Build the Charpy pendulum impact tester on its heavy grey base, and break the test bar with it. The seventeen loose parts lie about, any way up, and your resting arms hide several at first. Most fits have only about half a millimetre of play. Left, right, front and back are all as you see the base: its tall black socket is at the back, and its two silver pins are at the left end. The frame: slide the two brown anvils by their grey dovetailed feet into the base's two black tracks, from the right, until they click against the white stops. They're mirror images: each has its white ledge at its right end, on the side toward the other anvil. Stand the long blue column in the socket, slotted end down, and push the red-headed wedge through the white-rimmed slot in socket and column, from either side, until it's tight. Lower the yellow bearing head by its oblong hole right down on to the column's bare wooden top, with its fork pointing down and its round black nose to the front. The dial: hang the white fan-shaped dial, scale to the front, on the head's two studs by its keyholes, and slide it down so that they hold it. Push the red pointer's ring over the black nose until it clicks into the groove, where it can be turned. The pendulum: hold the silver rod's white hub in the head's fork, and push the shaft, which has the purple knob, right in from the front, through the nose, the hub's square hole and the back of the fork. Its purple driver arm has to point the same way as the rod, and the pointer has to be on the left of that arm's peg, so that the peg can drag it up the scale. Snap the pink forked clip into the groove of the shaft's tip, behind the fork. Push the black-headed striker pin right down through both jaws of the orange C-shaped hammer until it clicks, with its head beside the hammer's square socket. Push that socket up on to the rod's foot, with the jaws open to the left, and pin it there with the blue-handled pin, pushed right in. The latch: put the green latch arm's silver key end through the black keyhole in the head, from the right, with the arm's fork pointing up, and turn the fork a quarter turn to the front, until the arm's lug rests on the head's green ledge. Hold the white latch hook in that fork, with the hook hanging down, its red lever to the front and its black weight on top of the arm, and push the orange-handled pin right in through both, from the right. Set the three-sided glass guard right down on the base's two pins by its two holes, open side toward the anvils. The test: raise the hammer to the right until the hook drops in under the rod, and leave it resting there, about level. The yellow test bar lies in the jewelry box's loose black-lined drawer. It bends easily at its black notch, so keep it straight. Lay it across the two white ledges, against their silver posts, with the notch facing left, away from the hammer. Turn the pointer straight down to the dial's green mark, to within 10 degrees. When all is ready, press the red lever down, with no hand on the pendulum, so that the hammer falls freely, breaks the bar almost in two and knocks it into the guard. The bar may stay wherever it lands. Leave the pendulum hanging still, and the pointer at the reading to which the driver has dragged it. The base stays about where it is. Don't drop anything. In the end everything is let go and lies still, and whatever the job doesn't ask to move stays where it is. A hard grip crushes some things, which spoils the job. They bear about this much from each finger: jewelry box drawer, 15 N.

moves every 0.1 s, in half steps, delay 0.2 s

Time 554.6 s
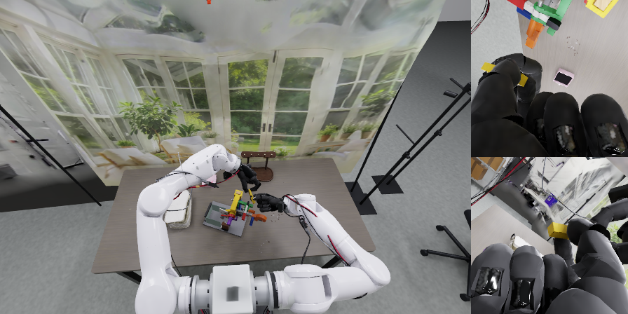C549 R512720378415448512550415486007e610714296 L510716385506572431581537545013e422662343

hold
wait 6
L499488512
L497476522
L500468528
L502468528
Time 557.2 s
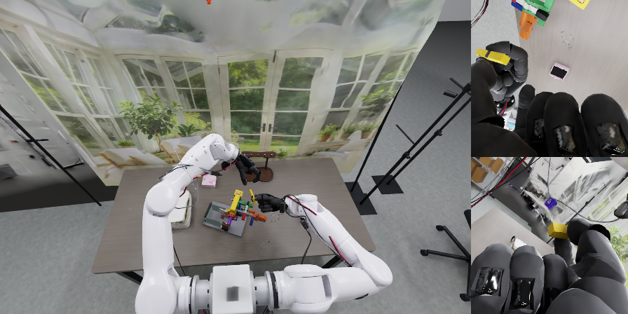C549 R513719377416447511552416487007e611713295 L509708393507572431581536546039e428663344

R567510490 L440518491496486498508
R556512495 L444516497496486498500
R552524495496506494496 L448520493494486498500
R559532491494510494496 L442530491494482498500
R548536493492508492496 L448528495496484500500
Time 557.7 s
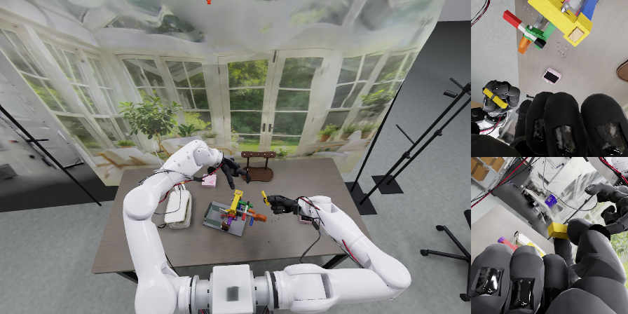C549 R529720375416447511551415485007e616696290 L493712391518568429575536555073e410663339

R539550492491510489496 L452530491494484498500
R537560492493514490496 L448536491494480496500e441522473
R529554492493512490496 L452534495494484500500
R522556493490514491496 L460536492492484498500
R522564493491516489496 L457544490492480496500
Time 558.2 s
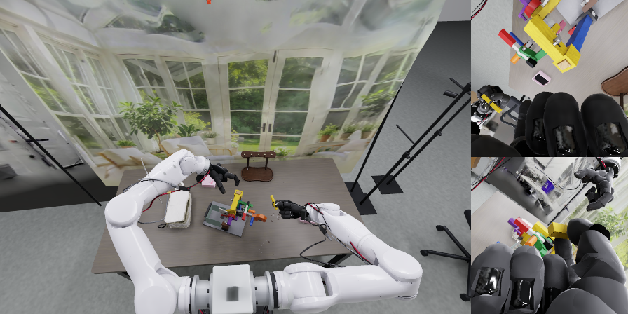C549 R539729374414453522544412485007e616680289 L480719390531565430567537564073e397665333

R517556491490512491496 L456544492494482498500
R516554493492514492496 L463546490494482498500
R518564495493518490496 L463552490492478496500
R514556493490514491496 L467548490492482498500
R508554492490514491496 L472552490492482498500
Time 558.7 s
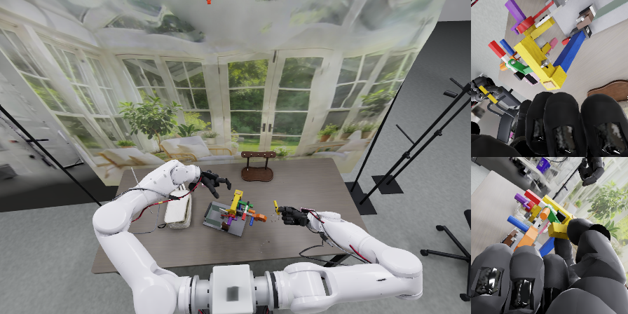C549 R544743373415461536535408484007e615678289 L472728389544560433558539572073e387670328

R506564496491518489496 L472558490492478496500
R500556494492512492496 L472554490492482498500
R490554495492512494496 L479554489492484498500
R484564501491518489496 L482562491494480498500
R482550497492514494496 L483558489492484500500
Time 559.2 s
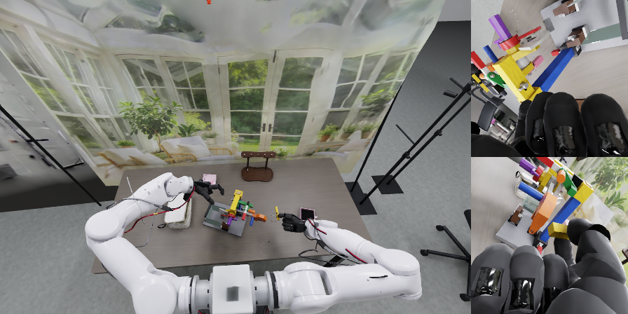C549 R546755372417470548527404487007e615680289 L465740387555555437547542578073e381675323

R474546499494512496496 L489558489492484498500
R468556504492516492496 L492564494494478496500
R468544500494512496496 L491558489492484498500
R462538500494510496496 L501558488492486498500
R458550506492514492496 L508564494494482498500
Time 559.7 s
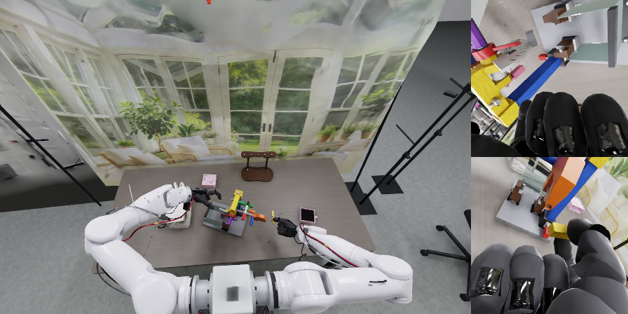C549 R541770374423481561516402490007e616693288 L462755386567549445534545583073e378681321

R458534504494510496496 L507558488494488500500
R458534504496510498496 L509558488494488498500
R458546508494514494496 L512564495494484498500
R460540504494512496496e480560507 L509558490492488498500
R458536506496510496496e475560511 L504528492496494500500
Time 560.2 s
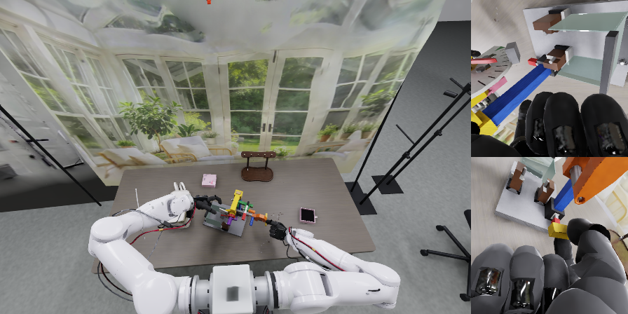C549 R533781375429490570508401494007e613709286 L464768385575546453525547585073e379686322

R455546510494512492496 L500508498
R460538506494510496496
R454530507496508498496
R447534511496510494496
R450524507496508498496
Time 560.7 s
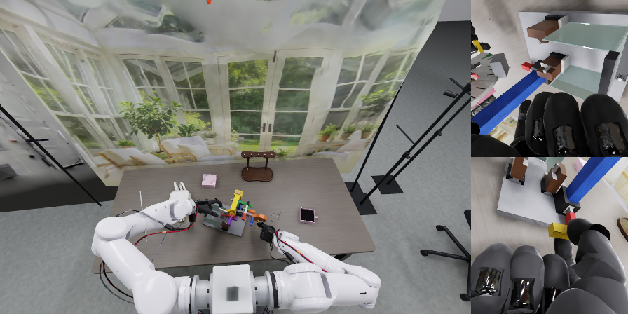C549 R524791376436497576503400498007e607724288 L465773384577544455521549584073e380689323

R443514509498506500496
R437512512
R444508507
R443502509500502500496
R439502513
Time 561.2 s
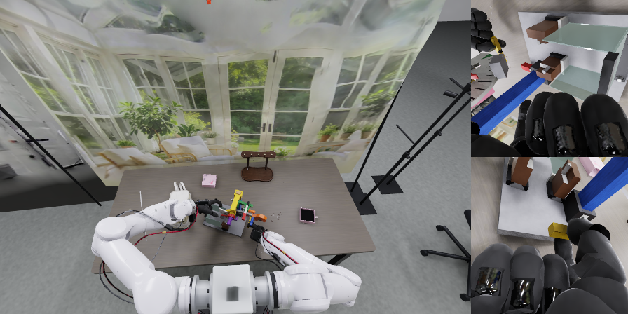C549 R510796378440500580500400500007e595739291 L465773384578544455521549584073e380689323

R441498509
R451502509
R457504510
R457502510
R465504508
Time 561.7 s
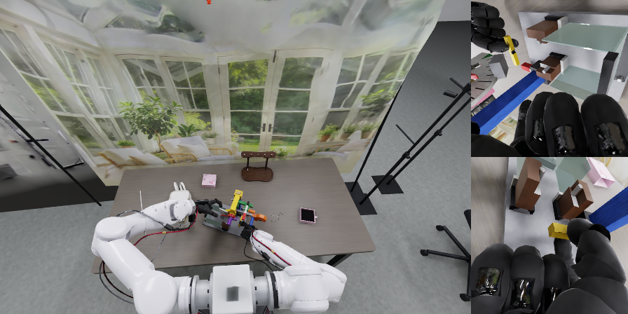C549 R497797381441501581499400500007e586746295 L465773384577544455521549584073e380688323

R480504505
R484504503
R486506505
R484508505
R486508505
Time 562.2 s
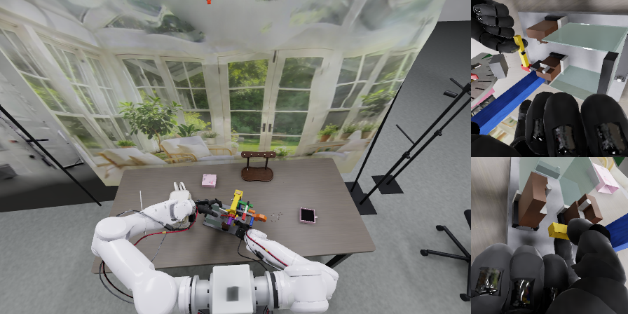C549 R491798382441500581500400500007e580749297 L465773384577544455521549584073e380688323

R488506505
R488506505
R490504505
R496502502
hold
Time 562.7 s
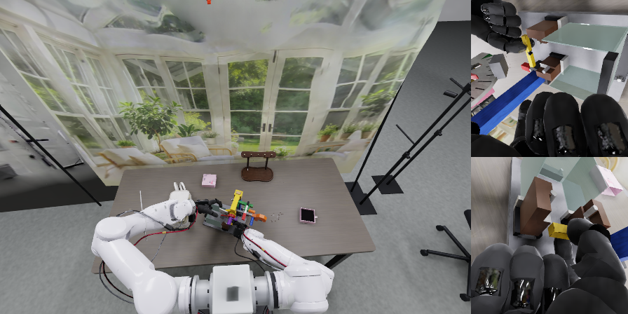C549 R488799383441500581500400500007e577751299 L465773384577544455521549584073e380688323

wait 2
R498502502
R496504502502500500497
R494504504504502502497
R494504502504502502497
R494504500
R496504498
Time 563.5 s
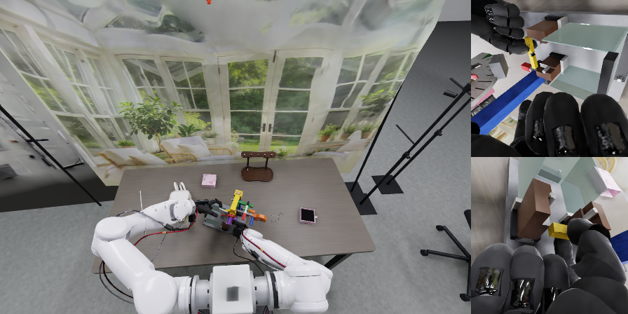C549 R486799384442498581500400498007e576751299 L465773384577544455521549584073e380688323

R496502500
R496502500
R494500502
R496500502
R496500502
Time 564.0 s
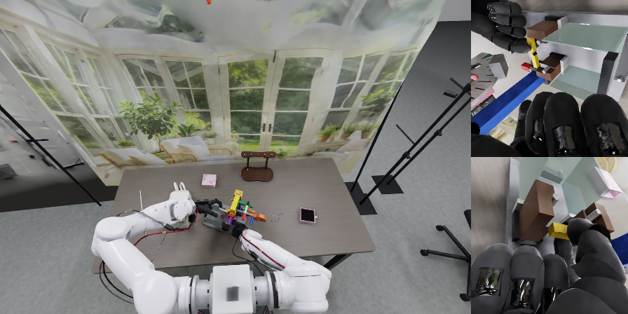C549 R485800384442498581500400498007e575752299 L465773384577544455521549584073e380688323

R496502502
R496500502
R496500502
hold
hold
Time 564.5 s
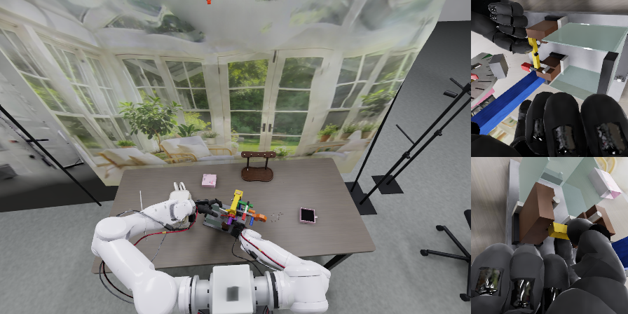C549 R485800384442498581501400498007e574752299 L465773384577544455521549584073e380688323

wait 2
R500500500500498500497
R500500498500496502497
hold
R502502500500496500497
R498502500
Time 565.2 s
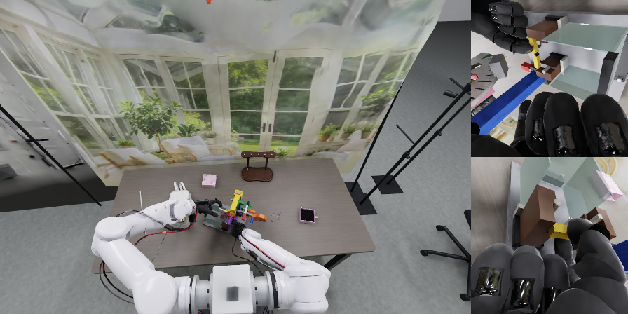C549 R484800384441498581501400498007e574752300 L465773384577544455521549584073e380688323

R496500502
R492500502
R490500501
R488500501
R488500501
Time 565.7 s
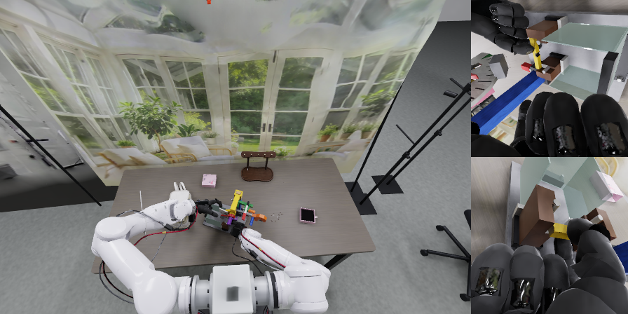C549 R484800385440498580501400498007e574752300 L465773384577544455521549584073e380688323

R490500501
R490500501
R492500502
R492500502
R492500502
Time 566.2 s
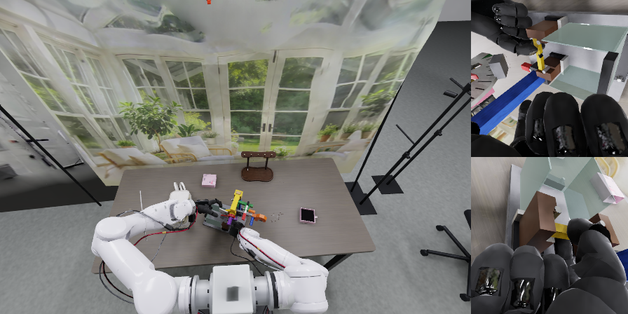C549 R482800385440498580501400498007e572752301 L465773384577544455521549584073e380688323

R492500500
R494502500
hold
hold
R500500500
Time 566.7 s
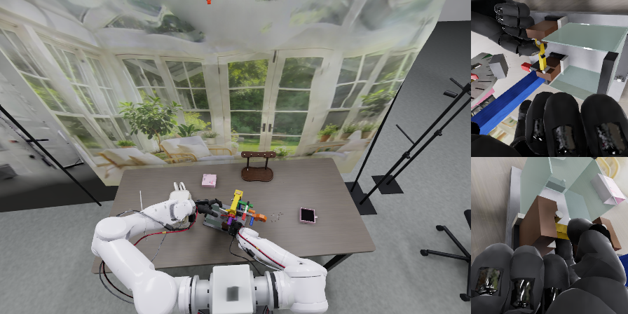C549 R480800386440498580501400498007e571753301 L465773384577544455521549584073e380688323

hold
hold
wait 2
R500500498500500502497
R500498498500500504497
hold
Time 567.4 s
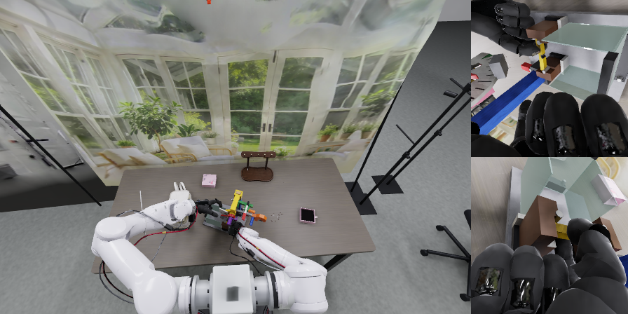C549 R480800386440498580501400498007e571752302 L465773384577544455521549584073e380688323

hold
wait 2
R500500500500500502516
R500500500500500500516
R500500500500500500509
hold
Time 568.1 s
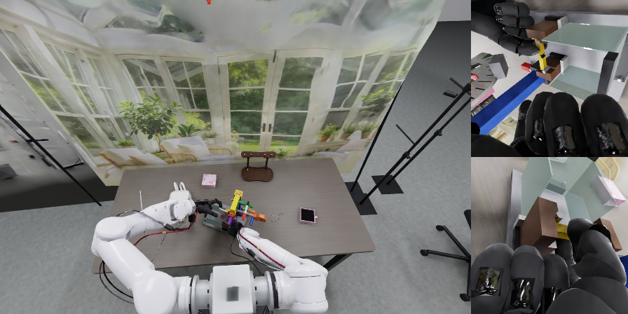C549 R480800386439497580503400498012e572752301 L465773384577544455521549584073e380688323

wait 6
R509492490
R515486479
R513492483
R513492485
R513490485
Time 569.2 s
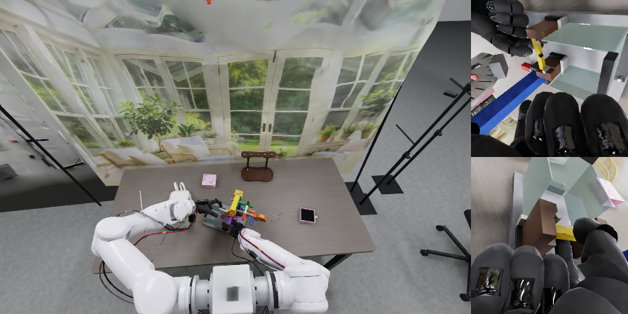C549 R482798384439496579503400498016e574752300 L465773384577544455521549584073e380688323

R513490483
R507496486
R507498490
R509496490
R511494489
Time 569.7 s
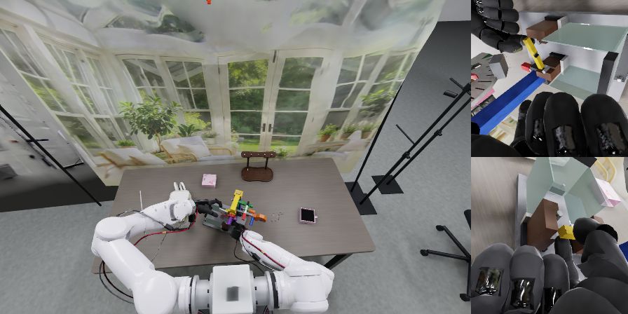C549 R484796380439496579503400498017e577751298 L465773384577544455521549584073e380688323

R511494489
R511494489
R506498492
R502500496
hold
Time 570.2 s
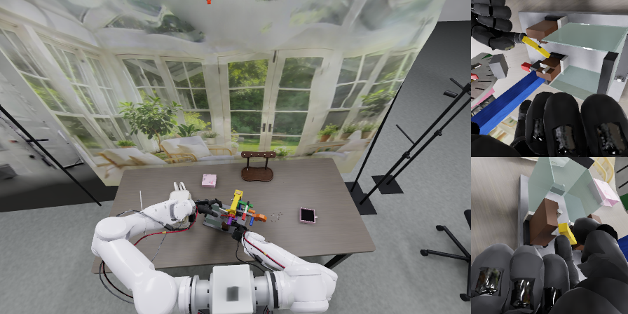C549 R486794378439496579503400498017e580750296 L465773384577544455521549584073e380688323

hold
hold
R515502483
R528504466
R530502464508492492500
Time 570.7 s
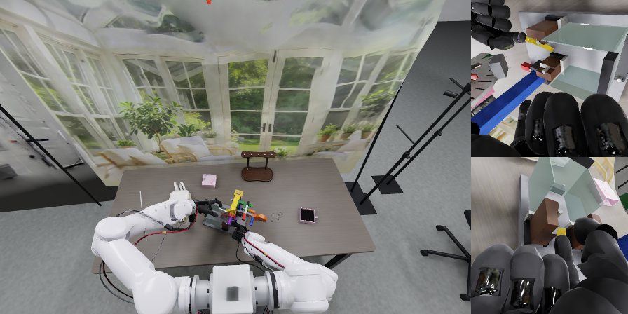C549 R486794378439496579503400498017e580750296 L465773384577544455521549584073e380688323

R526500469519486487500
R515498481525482485500
R509500488527480485500
R506498496527480483500
R508500500527480481500
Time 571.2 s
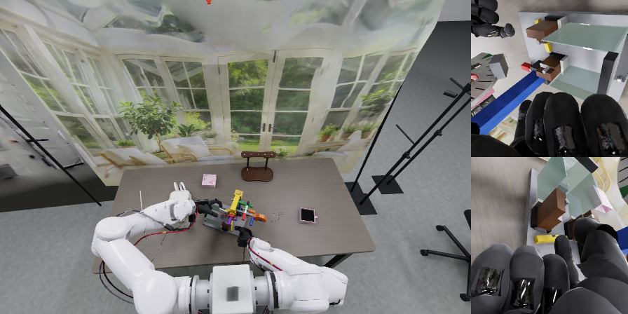C549 R492793371432490572496401483017e588745292 L465773384577544455521549584073e380688323

R506498500527478481500
R506500500527478481500
R506502500527480481500
R506502500525480479500
R506504500523480479540
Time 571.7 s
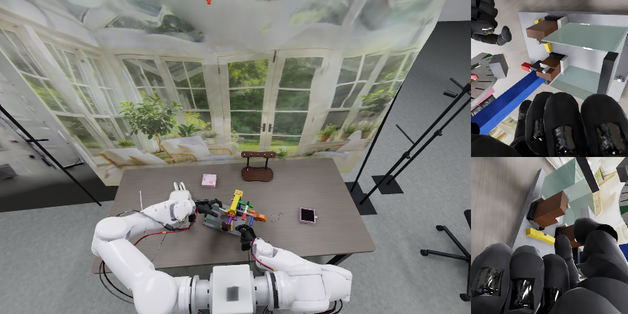C549 R493792371418486555487410458017e592741294 L465773384577544455521549584073e380688323

R506504502523478477540
R506506502523478477540
R506506504521480477526
R506508504521480475514
R506506502521480475500
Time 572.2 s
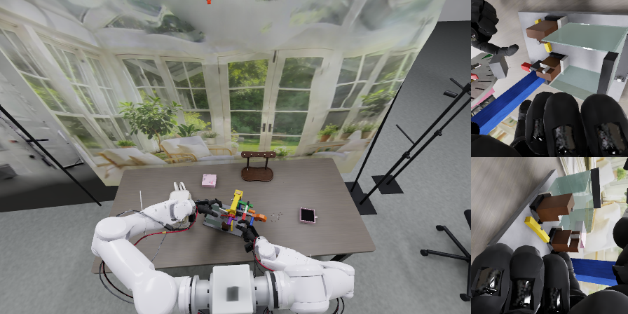C549 R493792371408491538482423438065e594738297 L465773384577544455521549584073e380688323

R508506502522480473500
R508508502520480473500
R506508504520480473500
R506508504520482471500
R506508504520482471500
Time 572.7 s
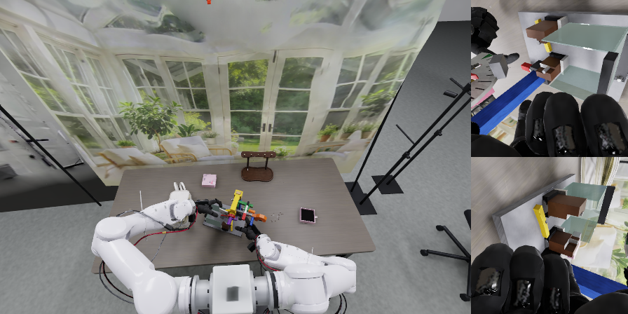C549 R495794371402509519480443421078e596735300 L465773384577544455521549584073e380688323

R504508502520482471500
R506510502520484471500
R506510502518484471500
R506510502518484469500
R504510504518486469500
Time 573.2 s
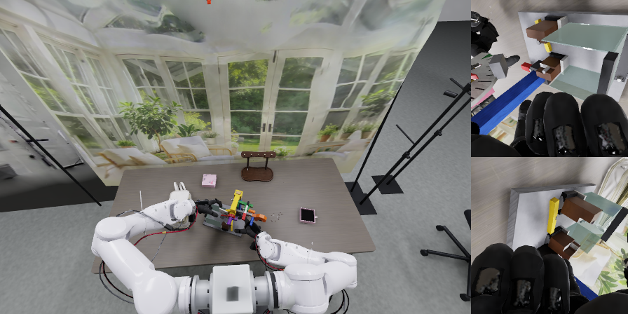C549 R496796371405532507481463409078e597732304 L465773384577544455521549584073e380688323

R502510502518486469500
R500510500518486469500
R500510502518488471500
R500512502518488471500
R500516500520488469500
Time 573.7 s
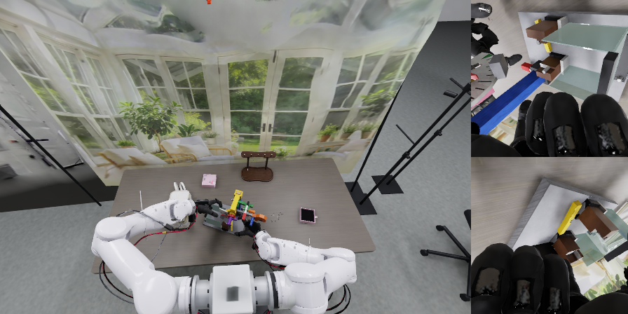C549 R497799372417556503485483403078e597731308 L465773384577544455521549584073e380688323

R500516500520490469500
R500520500518490469500
R500522502520492469500
R502522502520494471500e481514509
R500520498515494475500e484514505
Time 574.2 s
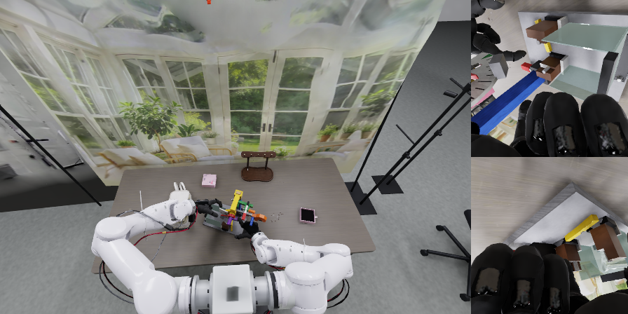C549 R498803372436576508492504400078e594731312 L465773384577544455521549584073e380688323

R500518498511496479500
R500516498511496481500
R500514502513496483500
R500516502513496481500
R500512500509498486500
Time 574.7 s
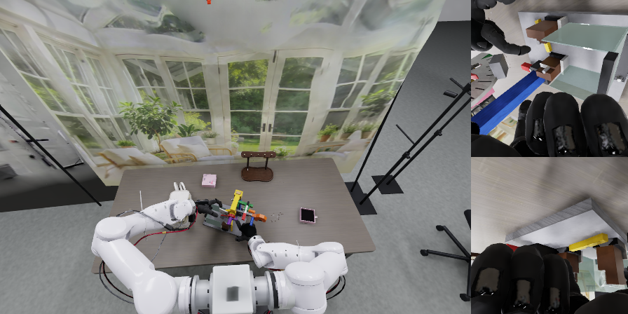C549 R499808372452586517498518402078e590734314 L465773384577544455521549584073e380688323

R498504500504498494500e494508496
Re500506492
hold
hold
hold
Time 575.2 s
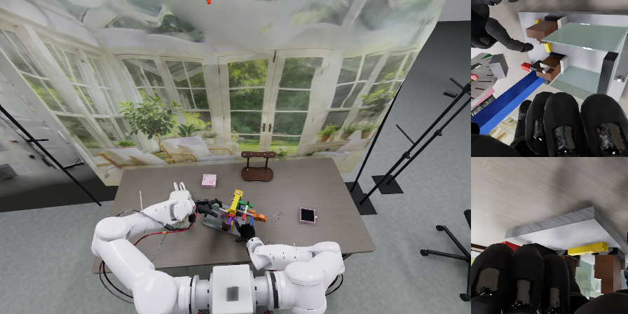C549 R498809372458588521501523403078e588735315 L465773384577544455521549584073e380688323

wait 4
R492500502490494505500
R484500501479486513500
R492492508487492509500
R495492510490494507500
R486496503483488511500
R491494510487490509500
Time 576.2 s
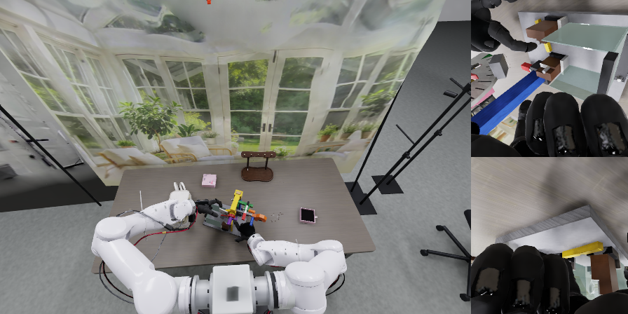C549 R497810372452587508507513401078e590733316 L465773384577544455521549584073e380688323

R493494512488492507500
R488496505481488511500
R490494507487490509500
R499496510
hold
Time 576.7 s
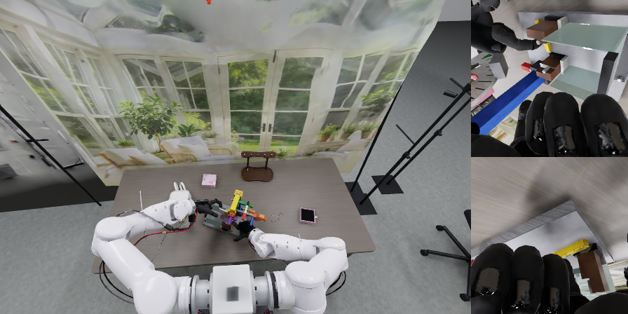C549 R493810371445583491516500401078e591730318 L465773384577544455521549584073e380688323

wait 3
R500502500
hold
R500504500
R498504500
R498504500
